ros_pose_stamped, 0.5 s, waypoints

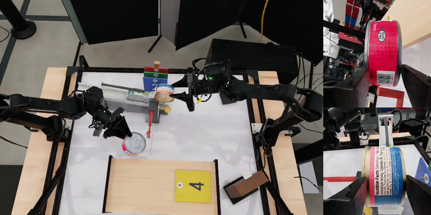R 140 -37 223, 3 95 -32, 100 -5 -6, 40. L -49 130 209, -60 -78 -19, -17 35 -92, 32. Camera -303 12 1066, 40 -1 -92, 2 -100 1
right_pose: {position: {x: 0.1404, y: -0.0374, z: 0.2229}, orientation: {x: -0.600, y: -0.548, z: -0.405, w: 0.419}}
right_gripper: {position: 0.0401}
left_pose: {position: {x: -0.0486, y: 0.1302, z: 0.2093}, orientation: {x: -0.114, y: -0.762, z: 0.558, w: 0.308}}
left_gripper: {position: 0.0318}

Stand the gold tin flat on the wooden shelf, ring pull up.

right_pose: {position: {x: 0.0533, y: -0.0341, z: 0.2397}, orientation: {x: -0.635, y: -0.456, z: -0.180, w: 0.597}}
right_gripper: {position: 0.0000}
left_pose: {position: {x: 0.0116, y: 0.1968, z: 0.2178}, orientation: {x: 0.137, y: -0.838, z: 0.454, w: 0.268}}
left_gripper: {position: 0.0000}
